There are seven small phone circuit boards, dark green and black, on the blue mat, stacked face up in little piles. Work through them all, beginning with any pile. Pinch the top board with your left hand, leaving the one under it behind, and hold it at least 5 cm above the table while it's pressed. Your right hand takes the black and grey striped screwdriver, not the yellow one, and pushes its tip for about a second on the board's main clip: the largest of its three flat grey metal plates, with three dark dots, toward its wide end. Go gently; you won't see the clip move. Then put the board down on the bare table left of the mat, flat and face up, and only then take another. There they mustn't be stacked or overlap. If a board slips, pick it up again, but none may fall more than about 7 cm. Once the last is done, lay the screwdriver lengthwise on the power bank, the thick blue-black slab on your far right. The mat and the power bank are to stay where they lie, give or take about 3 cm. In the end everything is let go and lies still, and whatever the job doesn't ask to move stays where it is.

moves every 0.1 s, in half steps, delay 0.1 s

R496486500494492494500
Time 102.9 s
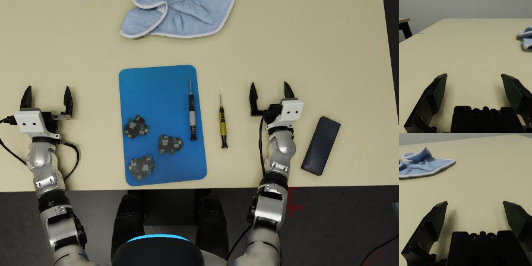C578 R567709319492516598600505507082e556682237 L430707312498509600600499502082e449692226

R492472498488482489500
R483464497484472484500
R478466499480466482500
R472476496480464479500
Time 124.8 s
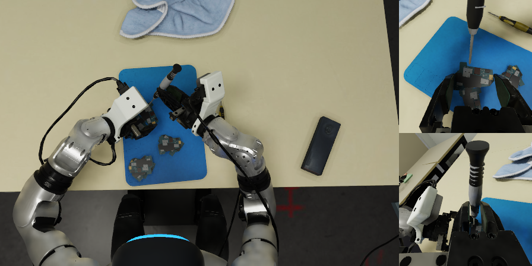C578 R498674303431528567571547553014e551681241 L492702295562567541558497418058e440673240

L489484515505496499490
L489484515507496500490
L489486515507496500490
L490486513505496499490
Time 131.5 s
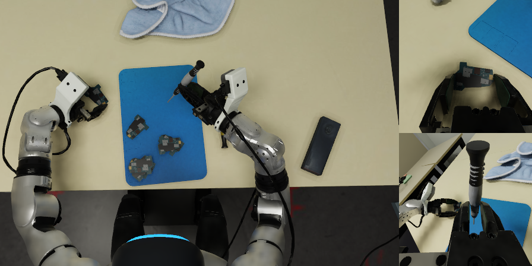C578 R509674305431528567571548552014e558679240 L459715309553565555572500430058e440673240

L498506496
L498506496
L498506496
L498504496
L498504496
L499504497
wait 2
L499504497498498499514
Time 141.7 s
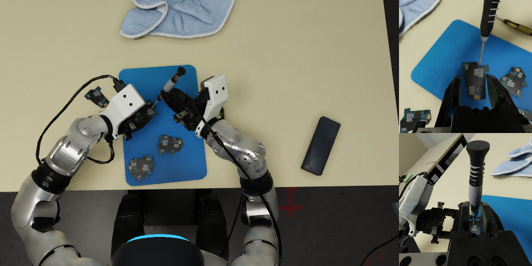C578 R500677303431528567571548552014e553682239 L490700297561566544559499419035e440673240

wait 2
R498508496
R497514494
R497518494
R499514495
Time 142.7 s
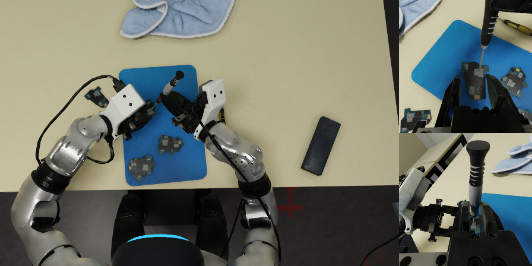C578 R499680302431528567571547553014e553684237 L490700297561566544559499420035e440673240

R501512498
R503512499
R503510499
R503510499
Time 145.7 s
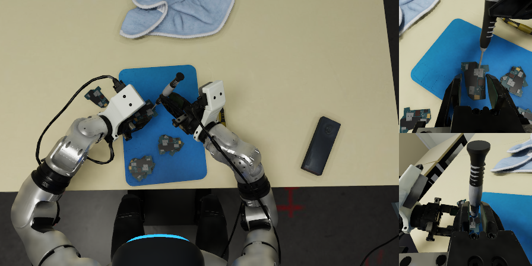C578 R499681301431527567570548553014e553684237 L490700297561566544559498420035e439673239

R529454517 L473500494500498500490
R543452525 L444504489499492502490
R540456523502498508490 L424512480497488501490
R529462514504498509490 L424516475497488498490
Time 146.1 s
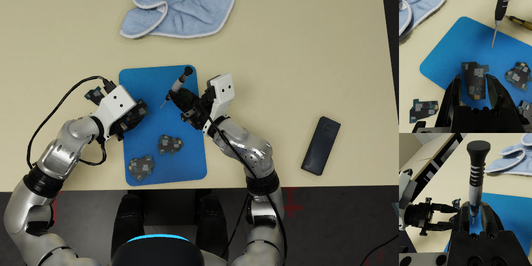C578 R506679304433532567573545551014e556681239 L484700296559566547562501421035e436672237

R519464506506498510490 L423514477497490498490
R513466505506498510490 L448508486498494499490
R504472505506500510490 L448518486498492499490
R498476503504500509490 L443532483497490498490
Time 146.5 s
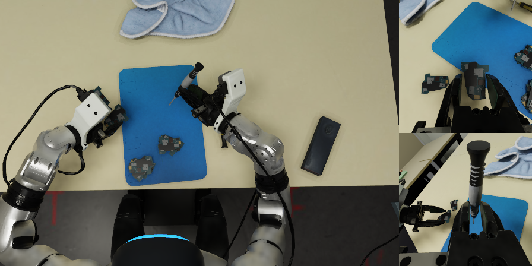C578 R510677305433532566573546551014e558679240 L472701293557565550566500425035e430671229

R495474504507500508490 L432538482496486500490
R497474505507500508490 L444528489498490499490
R497472505507500508490 L458532492498492499490
R496476502505498507490 L467536493497494501490
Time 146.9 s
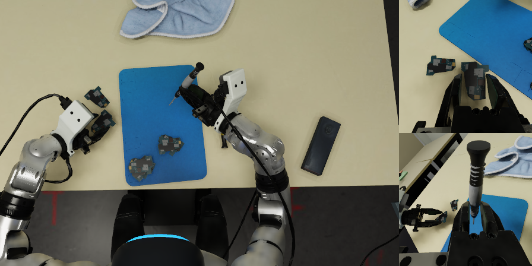C578 R510677305432532567572547551014e558679240 L464706291555565553570499428035e428671223

R496482502 L474538492496494502490
R497492501 L480536491496496502490
L484534491495496501490
L484532491495498501490
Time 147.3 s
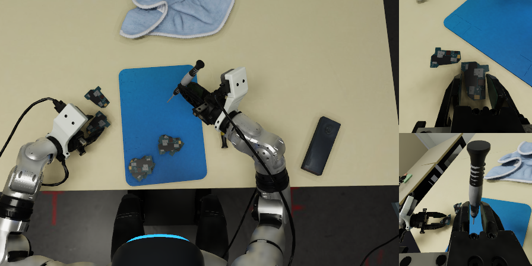C578 R509674305431528567570548553014e558678240 L461709291554564555571500430035e428672221

L488532489494498503490
L491534488494498503490
L494532490492498502490
L494530490492498502490
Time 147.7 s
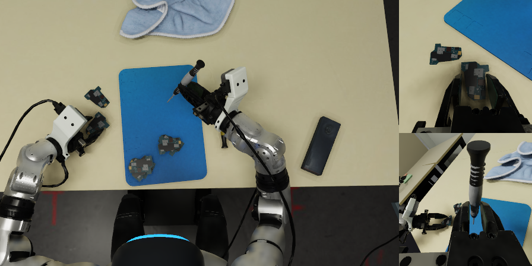C578 R509674305431528567570548553014e558678240 L460712291554563555571500430035e429673221

L492524491492498502490
L494518490495498501490
L494518490495498501490
L494516490495498501490
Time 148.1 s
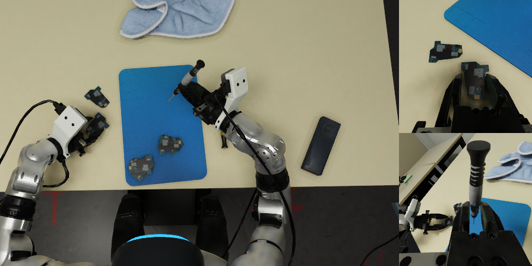C578 R509674305431528567570548553014e558678240 L460713291554564555572500430035e429674221

L494516490495500501490
L495514493495500501490
L496510495
L498506496
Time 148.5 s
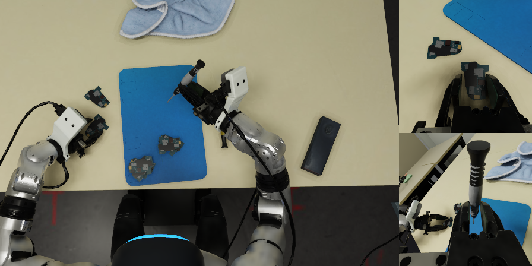C578 R509674305431528567570548553014e558678240 L459715290553565554572499430035e429674221

L499504497
L499504497
L499504497
L499504497
L499504497
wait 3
L499502497499500502514
L499502497499500502512
L498502499499498502509
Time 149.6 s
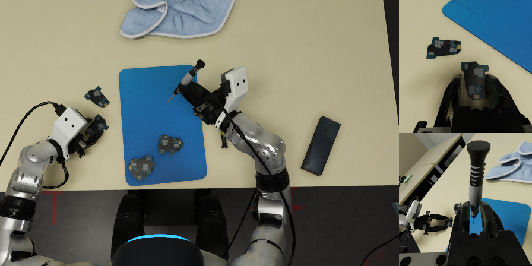C578 R509674305431528567570548553014e558678240 L459715290554565554571499430040e429674221

L497502501
L497502501
hold
L497500501
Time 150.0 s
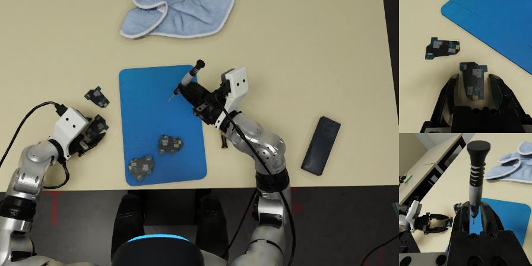C578 R509674305431528567570548553014e558678240 L460715290554565554571499430045e429674221

L497496501
L497488501
L497478501
L522460494501510498500
L549440491502524497500
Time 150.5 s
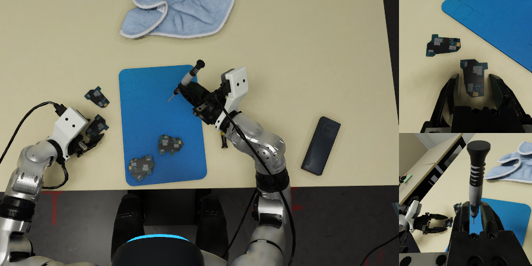C578 R509674305431528567570548553014e558678240 L459714289552568552572499430045e429673221

L576440488505534496505
L587456481503536495505
L582474478502534497500
L582480478502534497505
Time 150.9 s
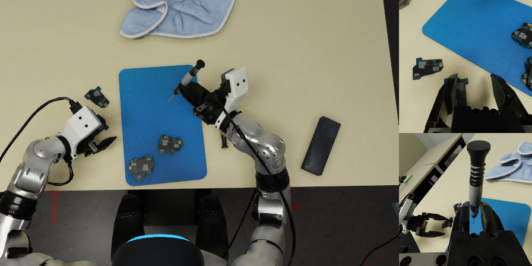C578 R509674305431528567570548553014e558678240 L470707287561567543559498419049e429671224

L584484479504536498505
L578488480504532498500
L578492480504534498500
L575494481503532499500
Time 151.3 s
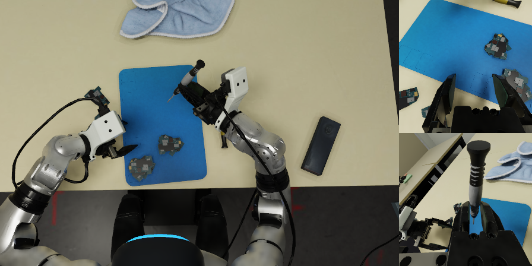C578 R509674305431528567570548553014e558678240 L483706283569566530542497409054e431672229

L570496483503532499500
L546496487503522499500
L538500490504516498500
L535502495505512499500
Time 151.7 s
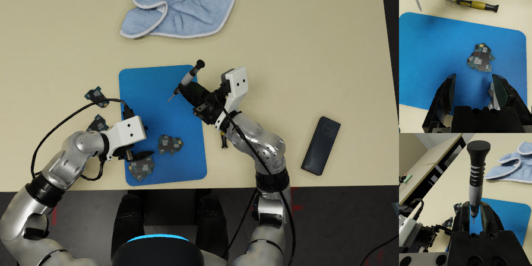C578 R509674305431528567570548553014e558678240 L493707279572567518528496404054e435674234

L537500496506510497500
L531498499506508497500
L527496502506506497500
L524496502506508497500
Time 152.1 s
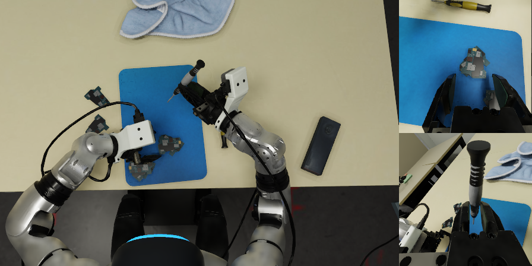C578 R509674305431528567570548553014e558678240 L497709278573567515524496403054e437675235

L519492504506506497500
L514496503506504497500
L511498504505502496500
L510500506505502496500
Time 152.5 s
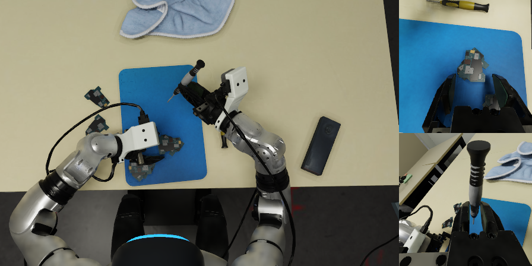C578 R509674305431528567570548553014e558678240 L499710277573567513521496402054e438676235

L508496507505502496500
L509492505506502497500
L509488505506502497500
L510488503505502496500
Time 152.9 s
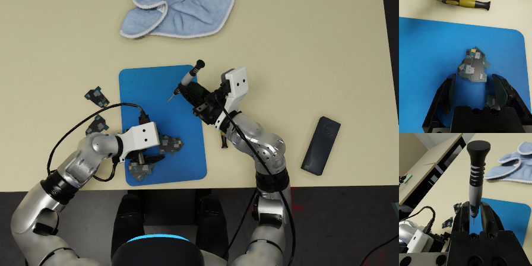C578 R509674305431528567570548553014e558678240 L499712277573567513522496402054e439677235

L510486503505504496500
L510486503505504496500
L507488504505502496500
L505492503
L503494502
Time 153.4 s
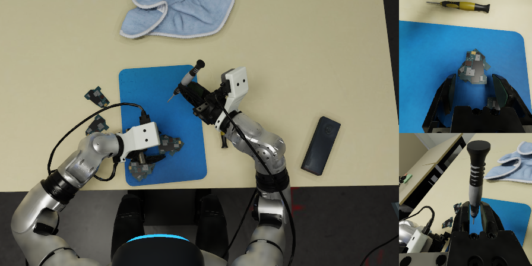C578 R509674305431528567570548553014e558678240 L500711278574566514521497402054e439677235

hold
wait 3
L502506501502500501500
L503512499503500502500
L503516499
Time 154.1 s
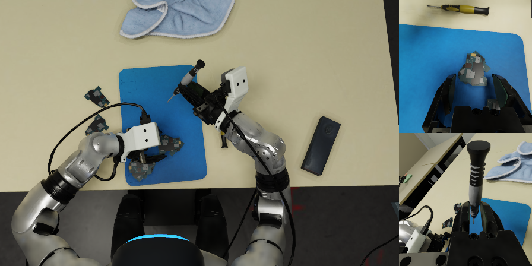C578 R509674305431528567570548553014e558678240 L501710278575565514520498402054e439677235

L498520499
L498518499502500501495
L497516501499498502495
L498512499499500502493
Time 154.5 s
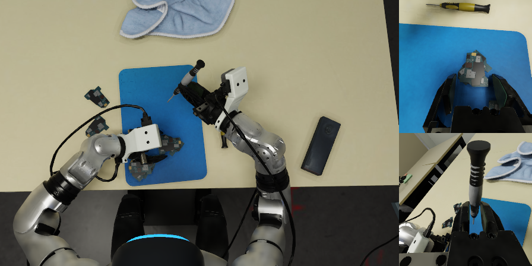C578 R509674305431528567570548553014e558678240 L501712278575565515520500402052e439678235

L498508499
L498506499
L498506499
L498504499
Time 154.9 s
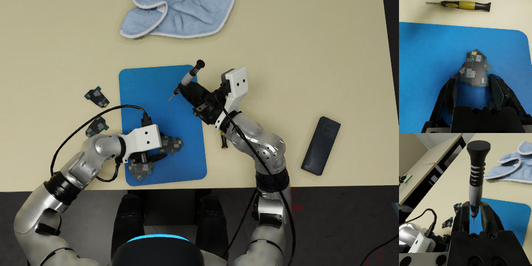C578 R509674305431528567570548553014e558678240 L501713278574565515520500402046e439678235

L498504499
L498504499499500502483
L498502499499498502483
L498504499500498500486
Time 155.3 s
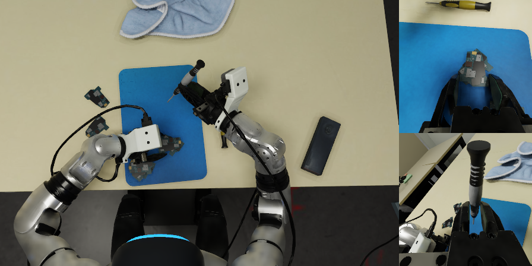C578 R509674305431528567570548553014e558678240 L501713278574565516520500402044e440678235

L499502497500500500486
L499502497500500500486
hold
hold
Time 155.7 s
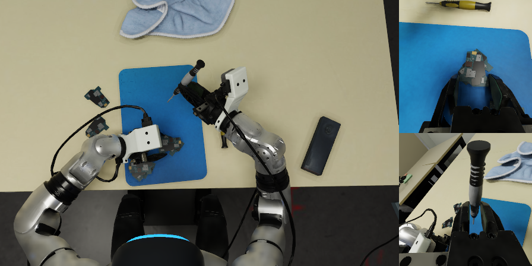C578 R509674305431528567570548553014e558678240 L501713278574565516520501402044e439678235

L494484506497498501490
L489466515497496501490
L480452535498480499490
L478444550500468496490
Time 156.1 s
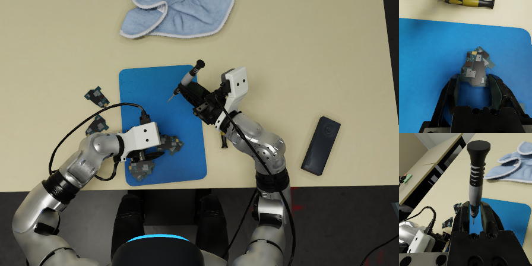C578 R509674305431528567570548553014e558678240 L499712279572567517523500403044e439677236

L486458540500474496490
R481502505 L482466543500474496490
R465504510 L482470543502474497490
R456506512 L479470548502472497490
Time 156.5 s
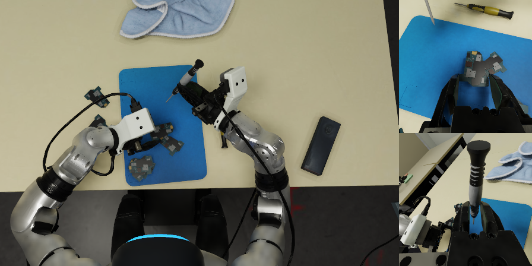C578 R507674305430528566570548553014e557678241 L496706286569567528538499408044e439675237

R471508511 L487474534502482497490
R477510503 L490476529502484497490
R483512497 L492476526502486497490
R482510495 L495476525502486497490
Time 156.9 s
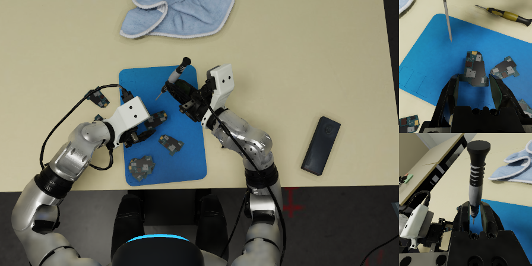C578 R502675306430528566570548553014e554679242 L492704291565567536549499413044e439675238

R483510493 L494478522502488497490
R485510494 L498478520503490495490
R485510494 L495478520503490495490
R487510495 L498478520503490495490
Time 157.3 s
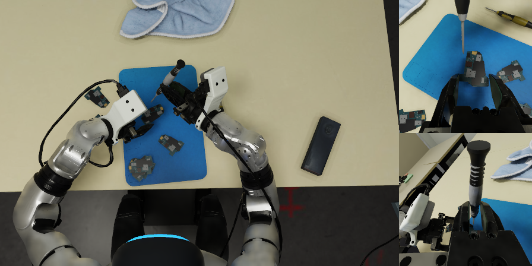C578 R500676306430528566570548553014e552680242 L491703294562568540555498417043e440674239

R487508495 L499478518502492497490
R493506496 L502482513
R495504497 L502484508
R497504498 L503488506
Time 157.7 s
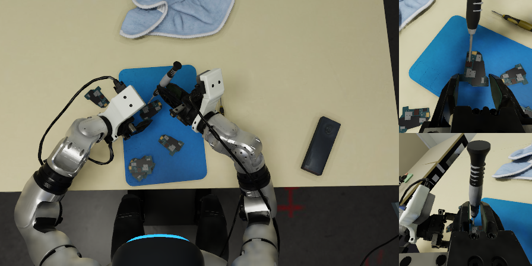C578 R498676305431528566570548553014e551681242 L490701296560568542559498419043e440674239

R498504499 L506486506
R498504499 L506486506
R498504499 L506486506
L504490505
L502494504
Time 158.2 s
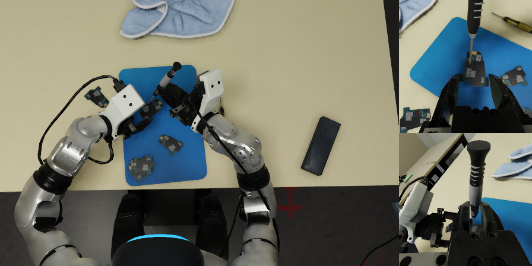C578 R498677305431528566570548553014e551681241 L490701296561567543559498419043e440674240

L502496501
hold
hold
hold
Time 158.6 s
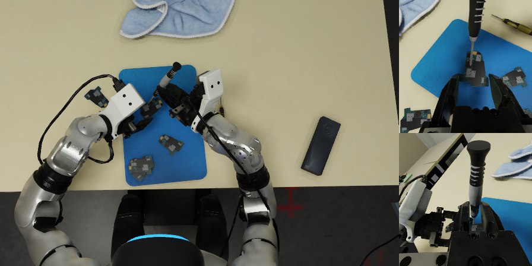C578 R498677305431528566570548553014e551681241 L490700297561566543559498419043e441674240

hold
R498508496
R497514494
R495518493
R496512495
R497512498
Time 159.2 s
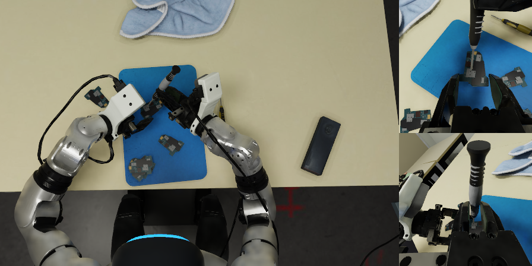C578 R497679304431529566570548553014e551682240 L490700297561566543559498419043e441674240

R498514499
R500514500
R501514503
R501512503
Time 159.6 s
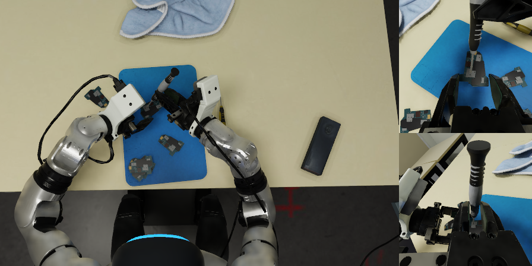C578 R497681304430527566570548553014e551683239 L490700297561566543559498419043e441674240

R502510501
R503510499
R503510499
R503510499
R503510499
R502508501
R502508501
R502506501
R502506501
R503506499
R502504501
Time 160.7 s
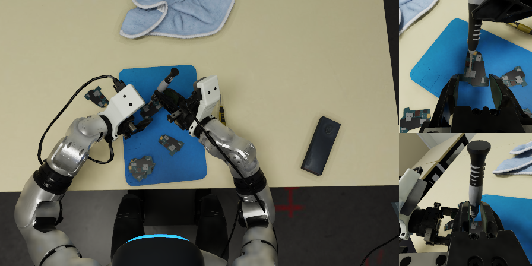C578 R497681304430527566569548554014e551683239 L490700296561567543559498419043e440674240

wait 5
R505480503
R510460506
R538454515 L485498487502496501490
R560454520 L466502471500492500490
R565458514504498509490 L450506451497488501490
